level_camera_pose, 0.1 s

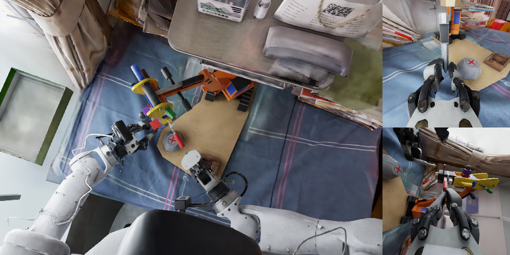R -9 985 83, -64 0 77, -16 -98 -13, 0. L -123 1125 186, 82 7 57, 57 -3 -82, 13. Camera 1192, 0 99 16, 100 0 0
R498746271436500577484402487000 L469781297582507557557497418013

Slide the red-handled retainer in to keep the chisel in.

L474782298584501554554498416000
